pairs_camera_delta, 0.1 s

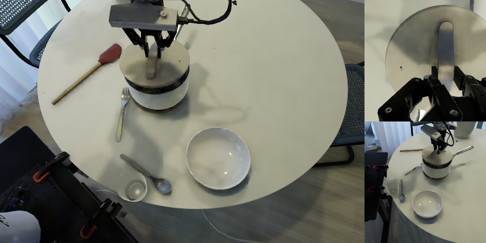R -79 -191 645, -1 53 85, -99 -9 5, 26. Camera 671, 0 -46 -89

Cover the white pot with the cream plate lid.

position x=+1 y=+3 z=+1 rotation rx=-0.3 ry=-0.1 rz=+0.1 grip=-26
